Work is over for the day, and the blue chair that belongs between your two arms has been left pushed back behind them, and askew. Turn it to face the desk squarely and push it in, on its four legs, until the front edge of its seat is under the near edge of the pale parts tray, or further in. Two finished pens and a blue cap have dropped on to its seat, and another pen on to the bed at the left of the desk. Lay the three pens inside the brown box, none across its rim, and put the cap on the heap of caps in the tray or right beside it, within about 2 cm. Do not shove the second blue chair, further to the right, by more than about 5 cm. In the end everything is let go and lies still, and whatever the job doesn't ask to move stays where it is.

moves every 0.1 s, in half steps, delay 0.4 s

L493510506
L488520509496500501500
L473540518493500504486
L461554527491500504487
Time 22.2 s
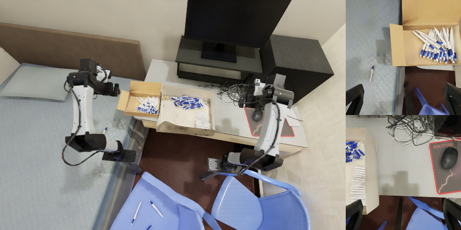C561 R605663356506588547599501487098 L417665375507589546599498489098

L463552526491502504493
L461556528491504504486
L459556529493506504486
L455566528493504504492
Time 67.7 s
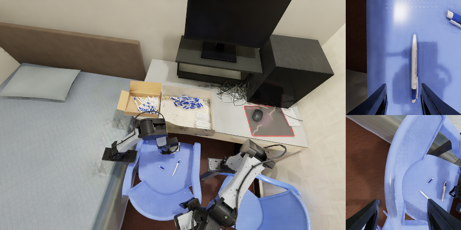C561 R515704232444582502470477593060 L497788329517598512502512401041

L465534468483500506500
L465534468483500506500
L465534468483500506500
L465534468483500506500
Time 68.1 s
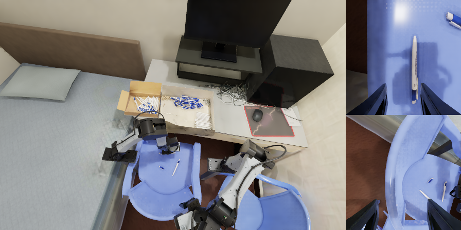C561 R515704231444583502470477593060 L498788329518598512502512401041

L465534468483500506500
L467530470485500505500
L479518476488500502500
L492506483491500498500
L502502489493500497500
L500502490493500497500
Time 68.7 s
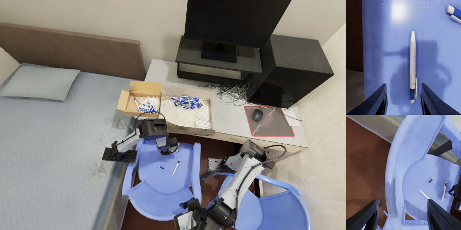C561 R515704231444583502470477593060 L494791328515598509502509400041

L498502490
L498502490
L498502490
L498502490
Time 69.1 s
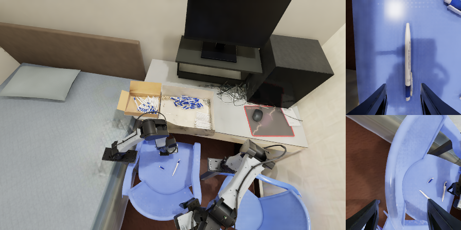C561 R515704231444583502470477593060 L493792327515599508502507400041

L496502491
L496502491
L496502491
L496502491
L500510490
L504518489
L510534490
L520544490498498500500
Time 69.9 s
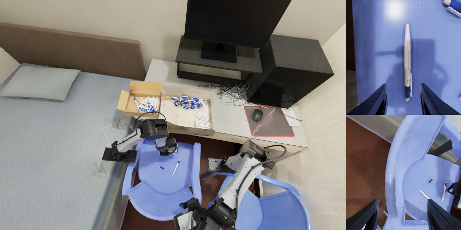C561 R515704231444583502470477593060 L494792326515599507502507400041

L523544493
L519540494
L513534493
L509532494
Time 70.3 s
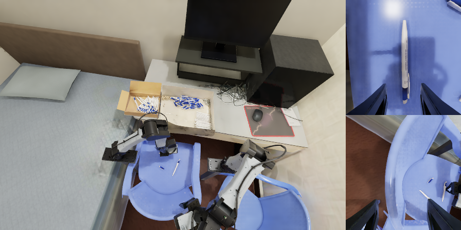C561 R515704231444583502470477593060 L493796326514599505503505400041

L509526494
L511520496
L511518496
L511518496
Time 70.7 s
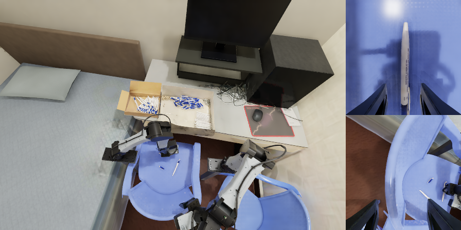C561 R515704231444583502470477593060 L494803326513599505505505400041

L509516494
L507514494
L507514494502502498460
L507514494502502498460
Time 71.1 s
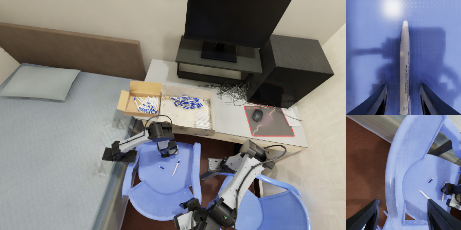C561 R515704231444583502470477593060 L495805326514599506505505400041

L502510491500504498481
L502508491500504498492
L503510493500502500492
L503510493500502500492
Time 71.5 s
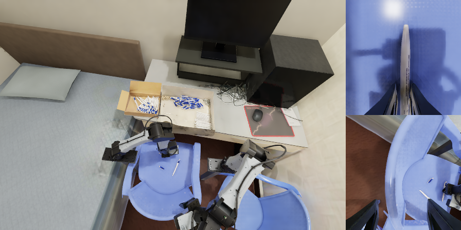C561 R515704231444583502470477593060 L495805326515599506505505400009

L503484493
L502460491
L505434487500506500492
L517412482502508500492
L536402476505514497492
L534404466506518499492
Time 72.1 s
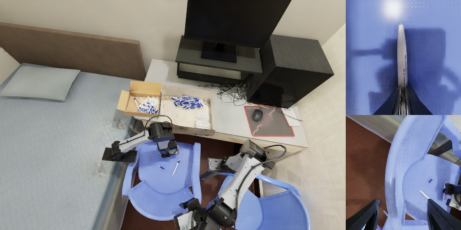C561 R515704232444583502470477593060 L494805326514599506505505400009

L522408461505518503492
L513410463503516505492
L503436477503510505492
L507434482501508504492
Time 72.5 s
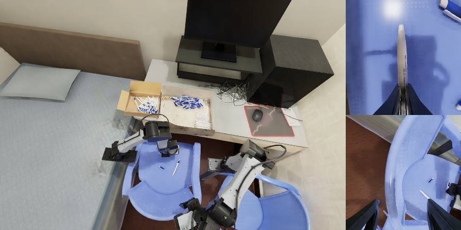C561 R515704232444583502470477593060 L498792323516599505500505400009

L507428482498508502492
L507436484500508502492
L519424482497506496492
L521418481495506495492
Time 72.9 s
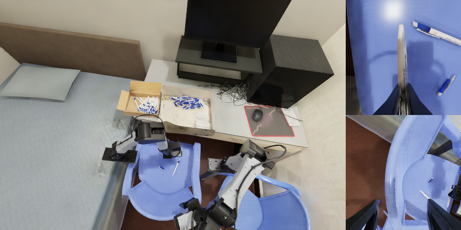C561 R515704232444583502470477593060 L501782319516599505495505400009

L517430484495506495492
L525418483492504491492
L529410484490504490492
L525418485490502492492
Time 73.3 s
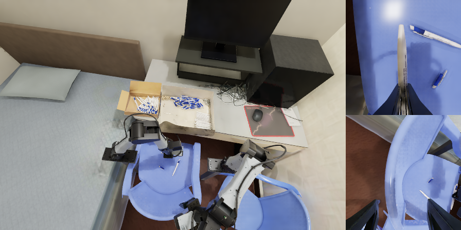C561 R515704232444583502470477593060 L501773317515599504493505400009

L530408486489502488492
L525406485487500488492
L520412486488500490492
L520404490487496486492
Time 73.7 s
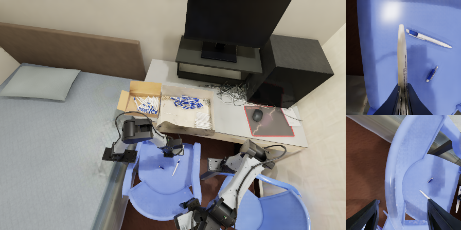C561 R515704232444583502470477593060 L504762316519598500493501400009

L519398494487494486492
L515402495487494486492
L514396499487494484492
L510394500485492485492
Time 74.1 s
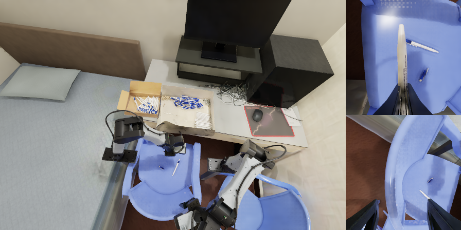C561 R515704232444583502470477593060 L507751314523597495493497400008

L506396501485492485492
L506392507485488485492
L500390512485486485492
L497390517487484484492
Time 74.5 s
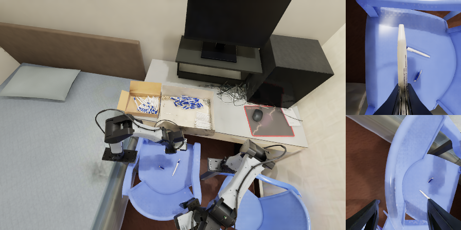C561 R515704232444583502470477593060 L508739315529595491497491400008

R497500507502502500500 L492390522486480482492
R495500513502506500500 L487394527487478484492
R491500518502508500500 L484396532489476484492
R493500516502508500500 L490418520491484488492
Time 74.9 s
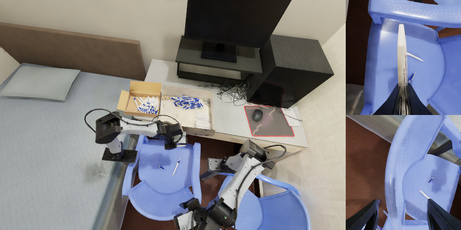C561 R515704232444583502470477593060 L508725318536593488505485401009

R486502531506514499500 L484422524492482489492
R481506547507518496500 L480422531492476489492
R475508558509524496500 L474414544493470487492
R469520570511528494491 L471410549495468487492
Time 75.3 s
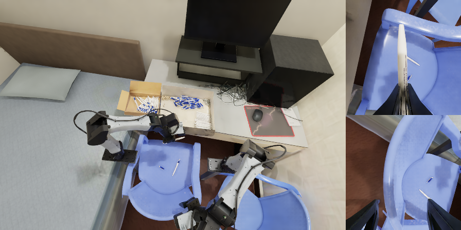C561 R515704233444583503471477593060 L505713325543590489517480404008

R468532574514532491491 L469416549496468489492
R468540574516532489495 L469426547496470493492
R470552572516532487495 L467438546497468496492
R471556567511530485495 L464444544498468498492
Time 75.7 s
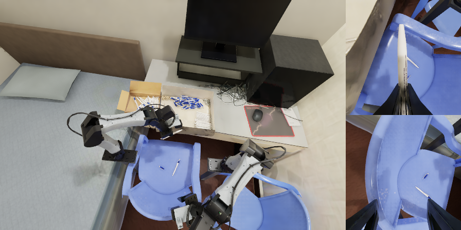C561 R512705240447584510480476595056 L501705332546588493531476408008

R470558563509530486500 L461446547500468498492
R471566559507530484495 L458450552502466500492
R472572551503528485495 L458454554504466501492
R470574545497528486500 L458458552505466503492
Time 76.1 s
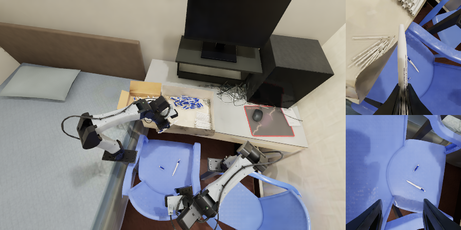C561 R507712252456586523494471596047 L496699340547588498547473416008

R470576541493526487500 L456464552503466505492
R469578539489524486500 L454470554504466507492
R470578535489522486500 L456476552502466510492
R472580532487522486500 L456486552500466512492
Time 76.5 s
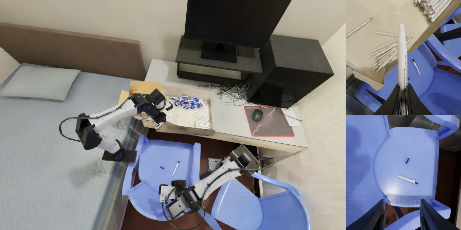C561 R503722262467589533507468594043 L490695349544590505563474427008

R470580531485520489500 L454492554499466513492
R469574529486518491500 L454494552499466513492
R465574530484516493500 L450494553499466513492
R463574530482516493500 L450496553499466513492
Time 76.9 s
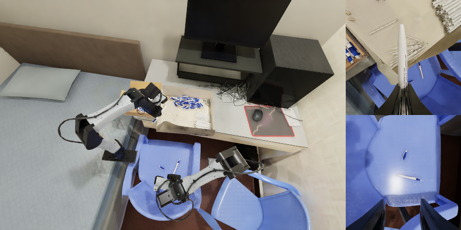C561 R499734270479592533517470594043 L483693357538592512576476440008

R463570528482514493500 L451496551500468512492
R463570530482512493500 L450500553499466513492
R464572532483510495500 L446502554499466513492
R467570529483508495500 L448502554499468513492
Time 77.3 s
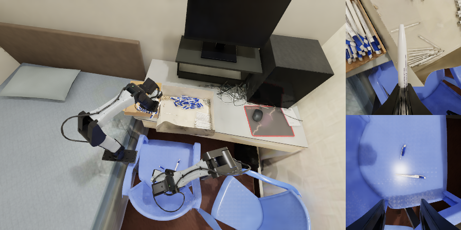C561 R496746276487595529527475593043 L476695366530594515587480455008

R468574533481508496500 L444504555499466513492
R466576534481508498500 L444506555499466513492
R468570531482508500500 L445506552500468512492
R470572533482508500500 L442508553500466512492
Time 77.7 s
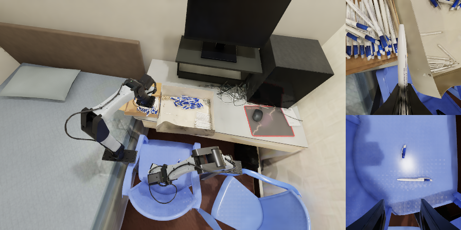C561 R492756283493597522536482592043 L468697374521597516595484473008

R470574533482506502500 L438510556500464512492
R472572530482506502500 L442508553500466512492
R476576523484504503500 L438512554500466512492
R481576516488502502500 L439512551502466512492
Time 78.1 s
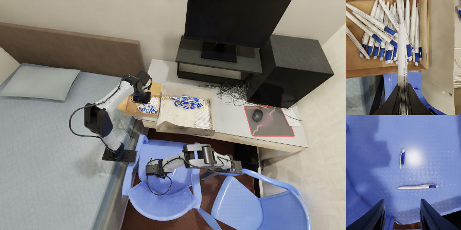C561 R489767290495599515543489590043 L459701382513598516599489490008

R484572510490500502500 L439510549502468510492
R487554505492498502500 L457502540504476509492
R488546502494496501500 L465498536506482507492
R490542502496496501500 L470496533506484507492
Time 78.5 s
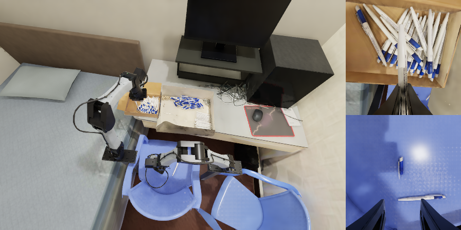C561 R486777295495600508548495587043 L450705390505599514599494509008

R492544500 L468498531506484507492
R500544500 L468498531506484507492
R502540502 L475498526506488507492
R500534502 L478494523505490505492
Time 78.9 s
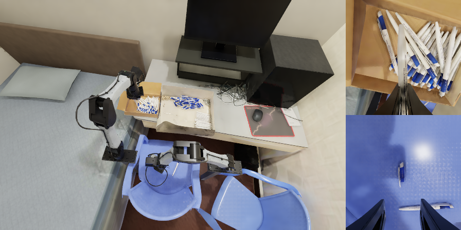C561 R484783296493600506549498587043 L444708394501599513598497521008

R498530502 L480492522505492505492
R500530500 L480492522505492505492
R502532500 L480492521505492505492
R504532499 L481494518506492507492
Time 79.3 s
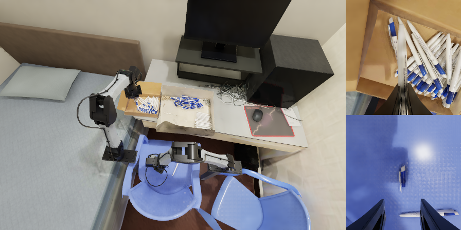C561 R484787296493600506549498587043 L440710397498599513596498528008

R504528499 L487492515505494505492
R504524499 L491490514505496505492
R504520499 L492488512505498505492
R504520499 L492488512505500505492
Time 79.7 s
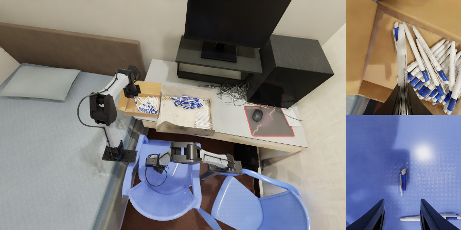C561 R484789296492600506549499587043 L438711398497599512595499531008

R504520499 L492488512505500505492
R506520499 L494488511505500505492
R506520501 L494488511505500505492
R506520501497496496500 L494488511505500505492
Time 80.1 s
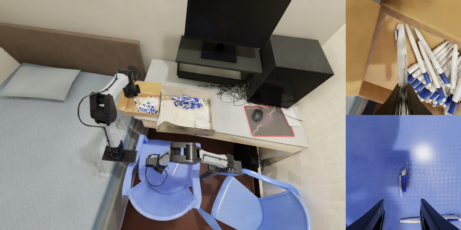C561 R483790296492600506549499587043 L437711399496599513595499532008

R506520501497496496500 L494488511505500505492
R508520500497496495500 L494488511505500505492
R508520500497496495500 L496490509
R510520498497498495500 L497494505
R510520500497498495500
R510520500499498494500
R508520500499498494500
R510520500499498494500
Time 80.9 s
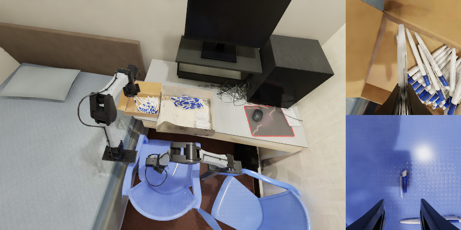C561 R483790296492599505549499587043 L437710400495599515595500533008

R512534500499496494500 L500510500500496500492
R518548498499496494500 L500522500500492500492
R520568500499494494500 L500546502500484500492
R522580499499494494500 L502570500498478498492
R515576501497494496500 L502582498496480499492
R506568501 L502580500498484500492
